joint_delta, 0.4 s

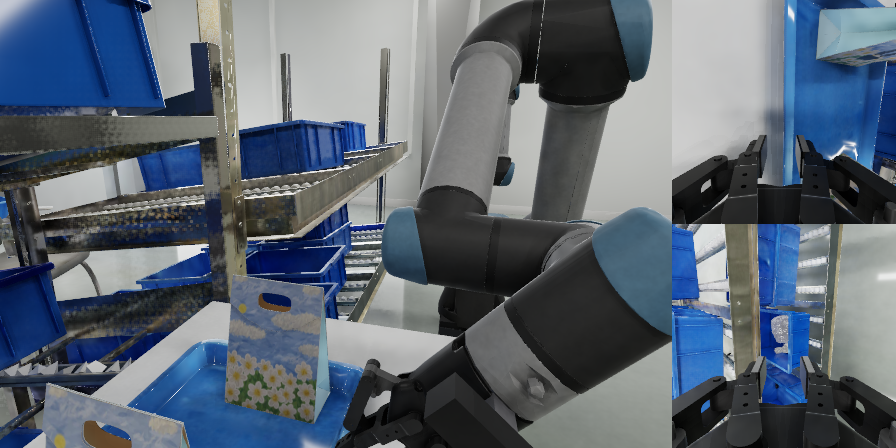R joints -88 -107 100 -81 -134 183, 21 -240 334, 69 0 -72, -72 0 -69, 32. L joints -99 -65 101 -134 -131 -11, 119 1209 44, 66 0 -75, 75 0 66, 27. Camera 59 1494 346, 28 -92 -26, -96 -29 0

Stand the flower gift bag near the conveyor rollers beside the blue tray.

R500500500500500500499 L478449366778602797499
